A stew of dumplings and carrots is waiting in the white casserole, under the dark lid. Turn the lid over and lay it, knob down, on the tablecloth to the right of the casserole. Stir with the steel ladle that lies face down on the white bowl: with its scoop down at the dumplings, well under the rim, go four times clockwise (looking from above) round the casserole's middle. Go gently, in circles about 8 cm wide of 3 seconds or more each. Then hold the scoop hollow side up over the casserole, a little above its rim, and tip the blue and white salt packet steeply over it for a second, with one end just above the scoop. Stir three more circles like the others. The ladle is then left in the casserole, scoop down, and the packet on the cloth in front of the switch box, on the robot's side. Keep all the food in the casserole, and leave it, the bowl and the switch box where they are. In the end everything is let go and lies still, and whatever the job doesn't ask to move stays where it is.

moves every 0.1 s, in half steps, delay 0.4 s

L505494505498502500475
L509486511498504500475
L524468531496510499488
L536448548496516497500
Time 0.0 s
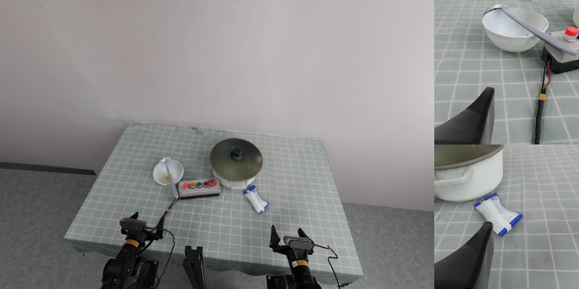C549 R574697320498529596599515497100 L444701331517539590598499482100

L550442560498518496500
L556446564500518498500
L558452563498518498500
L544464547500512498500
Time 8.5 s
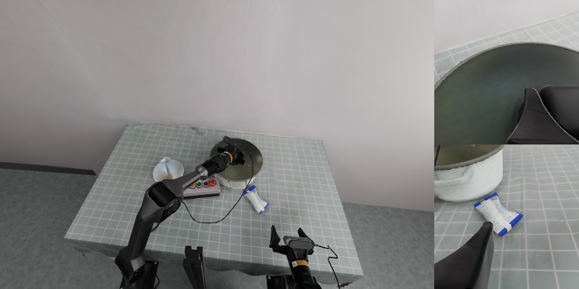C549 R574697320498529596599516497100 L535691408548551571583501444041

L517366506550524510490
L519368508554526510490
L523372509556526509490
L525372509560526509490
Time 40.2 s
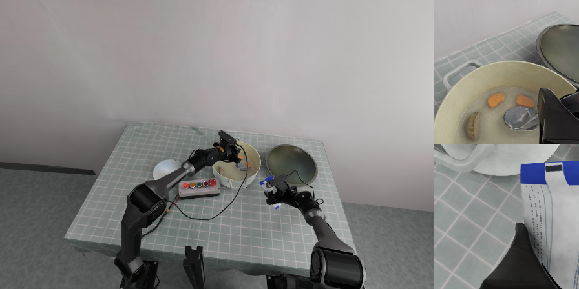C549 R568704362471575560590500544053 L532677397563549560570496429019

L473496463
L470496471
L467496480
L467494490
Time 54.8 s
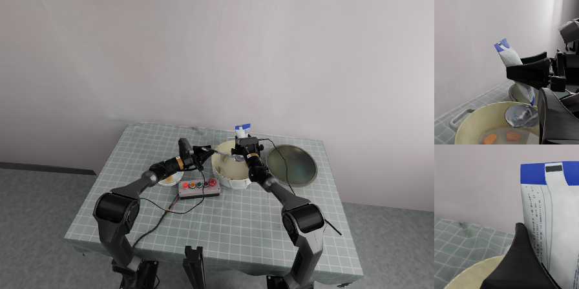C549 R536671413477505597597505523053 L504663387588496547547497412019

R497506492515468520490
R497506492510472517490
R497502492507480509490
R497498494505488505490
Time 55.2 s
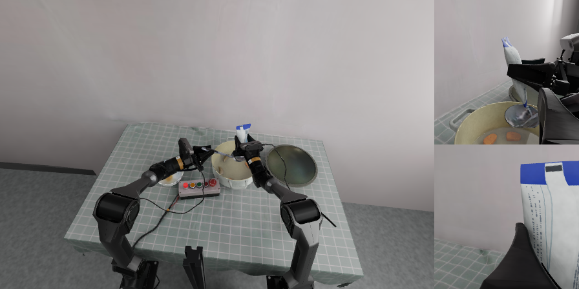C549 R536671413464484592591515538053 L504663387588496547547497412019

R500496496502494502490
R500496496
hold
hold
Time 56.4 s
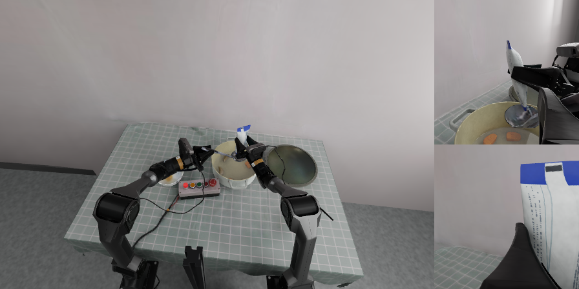C549 R536672412454477586584521550053 L504663387588496547547497412019

R515500490484500488490
R521504487475502481490
R530508482467504474490 L504500498500496502490
R536514477462508470490 L507500495500494502490
R546518462464514470490 L517502492503484508490
R552522451468516470490 L529504486505478511490
R551528437473516473490 L536508485504474520490
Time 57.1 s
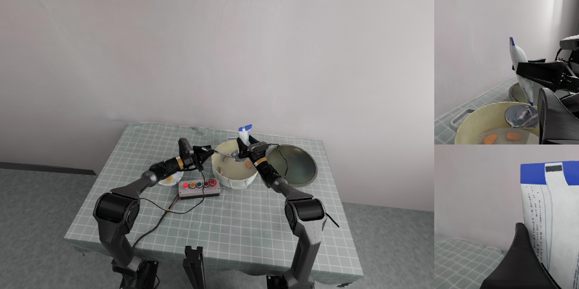C549 R539670410453489588586518548053 L503663387588495547547496412019

R548532430477514479490 L539512487503470524490
R538530435482510484490 L533514490501472524490
R532532432484508486490 L532514496497476525490
R527536428484506486490 L532512502493478525490
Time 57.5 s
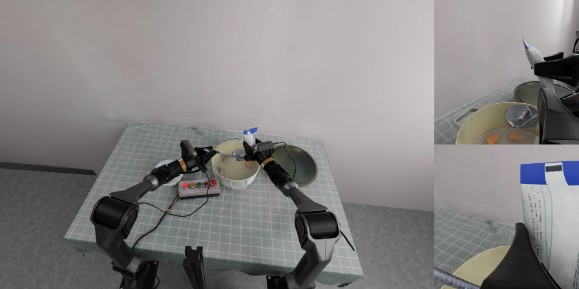C549 R547671402459511591591511540053 L507663385583498556556499417019

R527540422484504486490 L535510506491480527490
R519530445487504490490 L527502505494486519490
R515534444487502492490 L525500509492490519490
R512538436485502490490 L528502517486492520490
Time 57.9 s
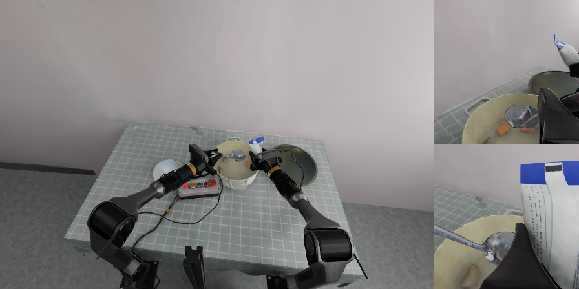C549 R552674390464521591593507535053 L512666384573509567567505426019

R511546424482500488490 L535504522483492524490
R509536444487500490490 L528510515486496520490
R505538445487500490490 L526516517482502518490
R502544437485500490490 L527516523478504517490
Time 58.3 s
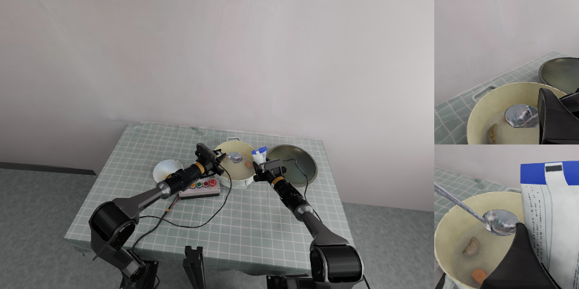C549 R554679379465528590594504535053 L516665385566520573573508432019

R499552428482498488490 L528516531474506517490
R497542446485498490490 L521514522482508514490
R489542447485496492490 L516516518485510510490
R482546440485494490490 L513518521485510508490
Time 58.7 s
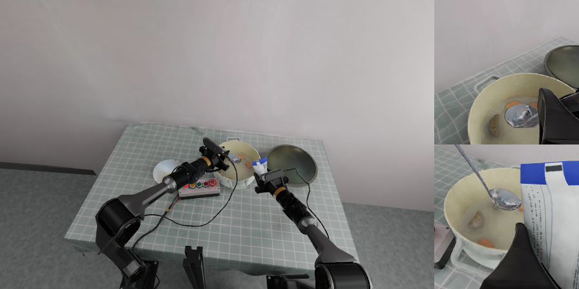C549 R555683369466535587593501536053 L519666389561534572575507434019

R477554430484492488490 L513520523485510506490
R486542449487496492490 L510516515491510507490
R480540452487494492490 L509518505495508505490
R470542449487490490490 L508520501497506504490
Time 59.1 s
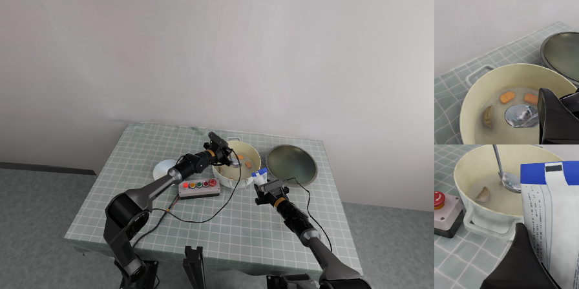C549 R554689359465543583592499539053 L522669393562544565572502431019

R460550440485486490490 L510522499497506504490
R454552441482482488490 L507524489497506504490
R447550446482480488490 L505524479499506504490
R445544450482480488490 L503524473500504504490
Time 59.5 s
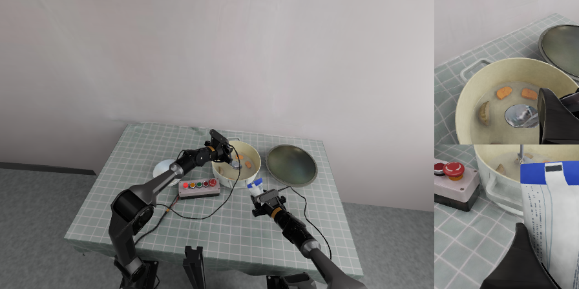C549 R549695350463549579590498544053 L523671394563548561570499429019

R438542457480480488490 L497512472
R435546462478480487490 L494500470504504503490
R431542466478480487490 L491496473504504503490
R426534473480482486490 L487498479
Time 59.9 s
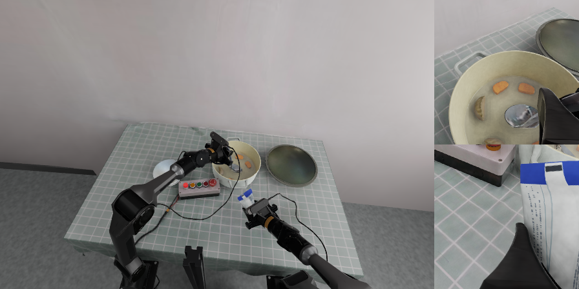C549 R539701341456557569583497555053 L523676392563551559569497428019

R423532479480482484490 L482500486
R421532482480484484490 L479500493
R450526488484490488490 L486498498
R449526492484490488490 L483496508
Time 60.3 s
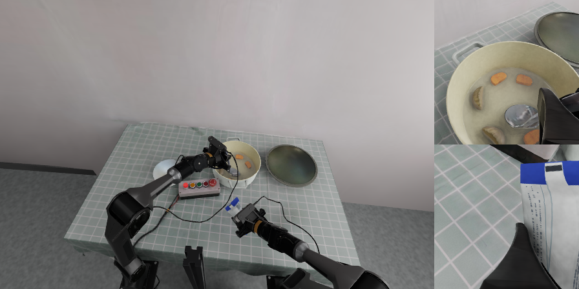C549 R527707335451566557574498567053 L520676388563551559569497428019

R439530495484488484490 L481496512
R423532493482484482490 L480498515
R445526493486488486490 L487500508
R447530498488490487490 L491500509
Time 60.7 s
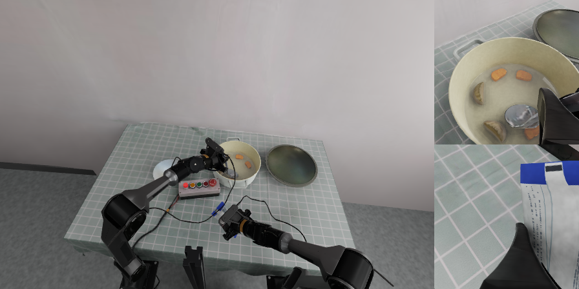C549 R516710333450572548569500572053 L518676388564550559569498427019

R440536507488492485490 L492502515
R429540513486492484490 L492500519
R450532504488494487490 L498500514
R455538508490494487490 L503502522
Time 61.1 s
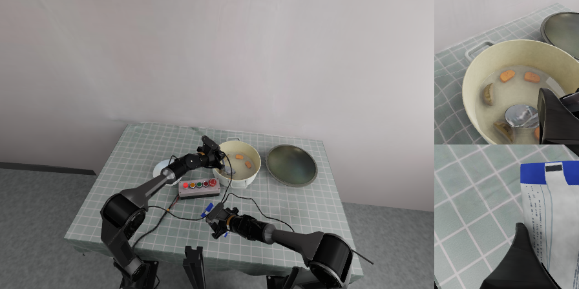C549 R506713334452578539564501577053 L514676391563549560570498429019

R452548516490496487490 L506502530
R458544515493496489490 L505504526
R469544510493496489490 L510504529
R478548505495498491490 L516502532
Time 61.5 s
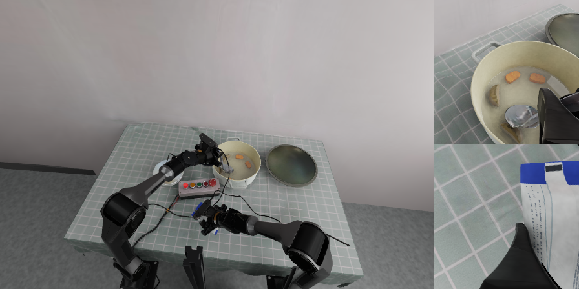C549 R496718337455583534562501579053 L512675394563549560570498429019

R486544500495498493490 L526502535
R493540495495500495490 L530504535
R493524495 L538504528
R493516495 L541504521
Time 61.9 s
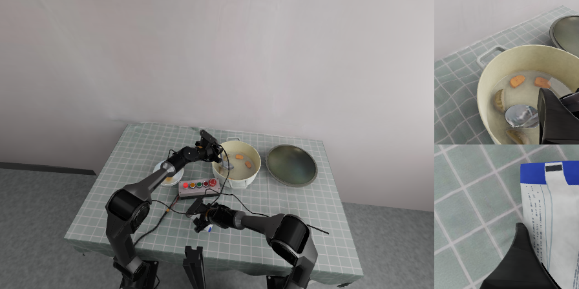C549 R490724341458585532561500579053 L514675399563549560570498428019

R495510495 L550506510500504504490
R495508493 L555508501500506504490
R497508492498496498516 L555506491500506504490
R497508492498496498516 L553502487502504504490
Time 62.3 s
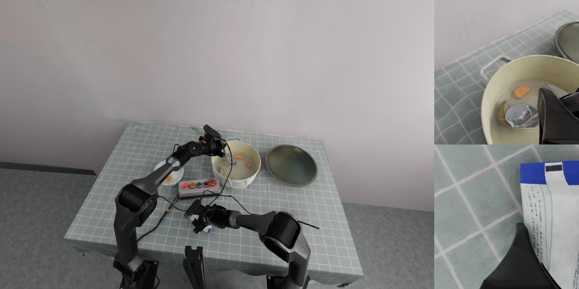C549 R489729341460586531561500579053 L518675406563549561570498429019

R497506494500498498524 L550500478
R498504496498500498514 L547498474
R500504498498500500506 L540498467
R502502498 L532498466
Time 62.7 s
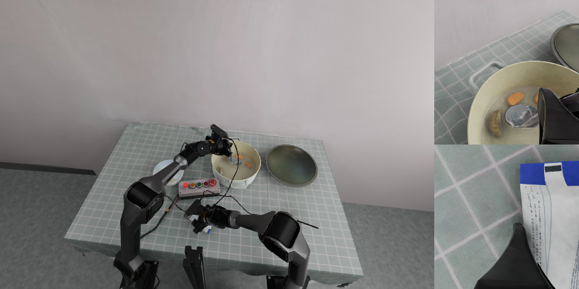C549 R489729341460587530560500580067 L525676405564550559569497428019

L521498473
L513496474
L507492477
L507492475
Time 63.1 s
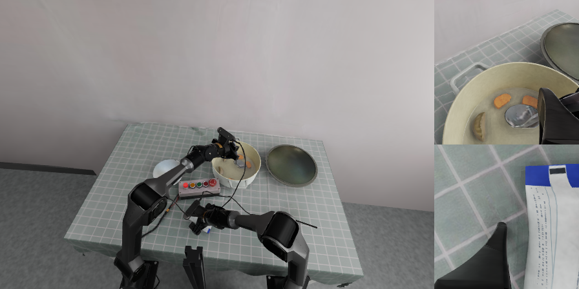C549 R488729340460587530560500580080 L531677401563550559569497428019

L507492477504504501490
L507492479504504501490
L505494479504504503490
L505492477506502501490
